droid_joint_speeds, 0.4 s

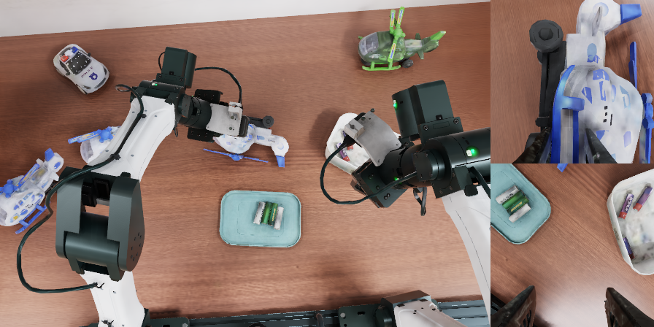R joints 7 75 79 -80 -10 -28, 242 -183 245, 21 20 -96, 60 -80 -3, 45. L joints -14 118 88 -40 34 90, 422 43 102, 13 -61 -78, -91 24 -34, 19. Camera 54 33 900, 32 -2 -95, -6 -100 0

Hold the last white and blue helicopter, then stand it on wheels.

[0.00, 0.00, 0.00, 0.00, 0.00, 0.00, 0.52, 0.00, 0.00, -0.01, 0.02, 0.01, -0.01, 1.00]
